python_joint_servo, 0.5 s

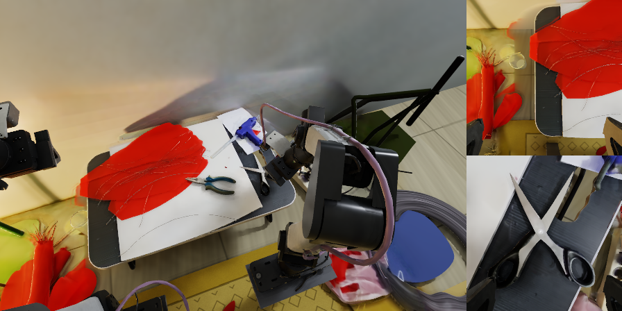R joints -30 77 40 -37 -21 -55, 252 -283 71, 40 19 -90, 47 -88 2, 80. L joints 14 74 90 -79 7 11, 275 258 301, 48 -1 -88, 2 -100 2, 90. Camera -110 -15 693, 57 -20 -80, -33 -94 1
right.servo_j([-0.520, 1.343, 0.702, -0.654, -0.368, -0.959])
right.gripper.move(0.080)
left.servo_j([0.236, 1.296, 1.578, -1.371, 0.118, 0.185])
left.gripper.move(0.090)

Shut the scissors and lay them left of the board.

right.servo_j([-0.529, 1.371, 0.682, -0.645, -0.397, -0.989])
right.gripper.move(0.079)
